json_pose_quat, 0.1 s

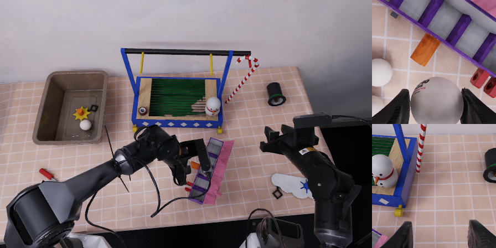R 250 -306 263, 77 6 -63, 6 -100 -2, 39. L 209 -54 136, 2 -27 -96, -99 -13 2, 39. Camera 4 -29 856, 43 -5 -90, -8 -100 2
{"right": {"position": [0.250, -0.306, 0.263], "rotation": [0.024, -0.903, -0.023, -0.427], "gripper": 0.039}, "left": {"position": [0.209, -0.054, 0.136], "rotation": [0.096, 0.746, -0.652, 0.095], "gripper": 0.039}}

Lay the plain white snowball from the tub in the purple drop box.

{"right": {"position": [0.250, -0.305, 0.263], "gripper": 0.040}, "left": {"position": [0.191, -0.084, 0.140], "rotation": [0.114, 0.698, -0.699, 0.108], "gripper": 0.034}}
